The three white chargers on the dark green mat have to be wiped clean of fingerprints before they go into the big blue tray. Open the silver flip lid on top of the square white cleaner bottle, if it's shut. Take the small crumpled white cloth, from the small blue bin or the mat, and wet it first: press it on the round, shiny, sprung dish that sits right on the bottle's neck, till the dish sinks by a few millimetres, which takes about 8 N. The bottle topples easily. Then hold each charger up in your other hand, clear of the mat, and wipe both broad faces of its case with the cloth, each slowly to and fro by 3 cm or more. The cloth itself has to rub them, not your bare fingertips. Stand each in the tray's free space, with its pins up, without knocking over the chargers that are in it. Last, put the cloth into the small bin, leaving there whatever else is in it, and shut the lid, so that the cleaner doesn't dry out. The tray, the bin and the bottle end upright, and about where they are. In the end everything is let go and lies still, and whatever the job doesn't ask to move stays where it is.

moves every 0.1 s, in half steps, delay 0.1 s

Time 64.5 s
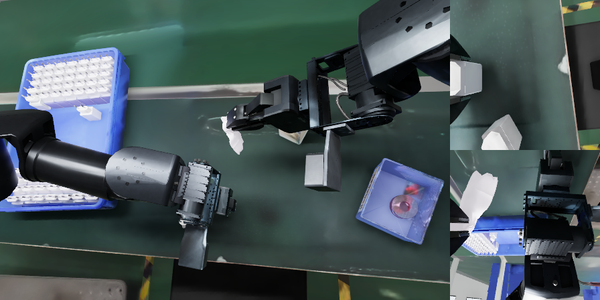C570 R481610299414550505450413503009e570530249 L464669269499600499402499519036e382590279

L502426510504504497490
L502426510503504495490
L498440519506516491490
L489454529511528486490
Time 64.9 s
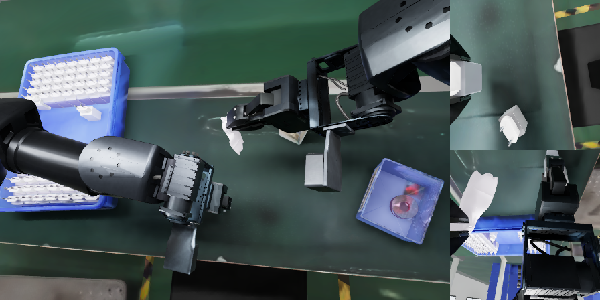C570 R481610299414550505450413503009e570530249 L464654270502600501403501524036e379584282

L484468534513530485490
L482478534513530485490
L481482530513532485490
L479484530513532485490
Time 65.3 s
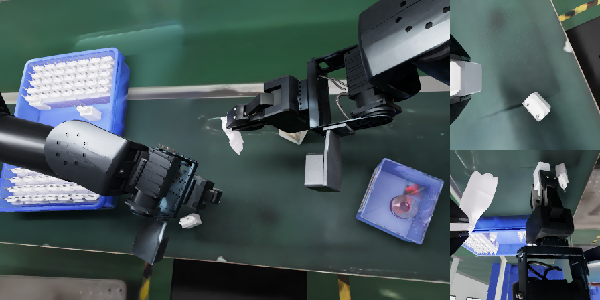C570 R481610299414550505450413503009e570530249 L461648275514599507411509545036e371577284

L481484530513530485490
L481484530514530487490
L481484528512532488490
L481484530512532488490
